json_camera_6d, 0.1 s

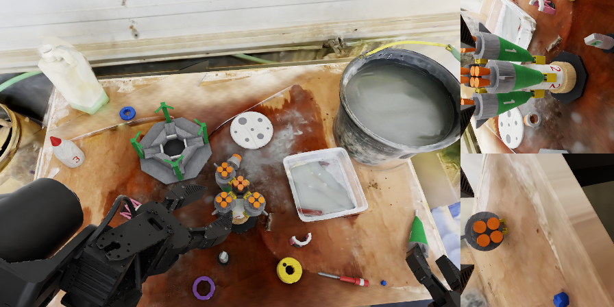R 445 227 681, 14 -50 85, -91 -41 -8, 67. L -30 92 535, 50 -16 85, -72 -62 31, 58. Camera 761, 0 -44 -90
{"right": {"position": [0.445, 0.227, 0.681], "rotation": [-0.388, 0.766, 0.512, -0.910, -0.405, -0.083], "gripper": 0.067}, "left": {"position": [-0.030, 0.092, 0.535], "rotation": [-0.476, 0.770, 0.425, -0.723, -0.618, 0.310], "gripper": 0.058}}

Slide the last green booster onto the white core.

{"right": {"position": [0.445, 0.225, 0.692], "rotation": [-0.386, 0.765, 0.515, -0.911, -0.404, -0.084], "gripper": 0.068}, "left": {"position": [-0.030, 0.092, 0.535], "rotation": [-0.476, 0.770, 0.426, -0.723, -0.618, 0.310], "gripper": 0.058}}
